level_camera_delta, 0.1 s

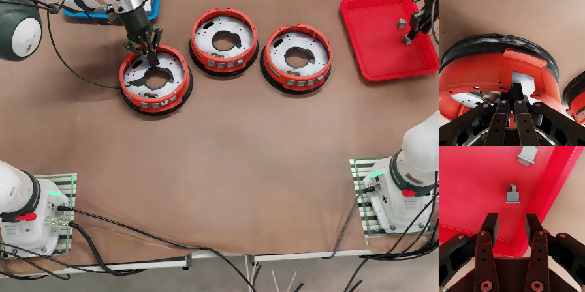R 645 1009 759, 5 99 -11, 90 0 45, 38. L -218 1038 671, 26 87 -43, 84 2 55, 0. Camera 1085, 0 94 34, 100 0 0

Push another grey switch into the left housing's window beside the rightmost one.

R501526500500500500499 L497529493501500499499
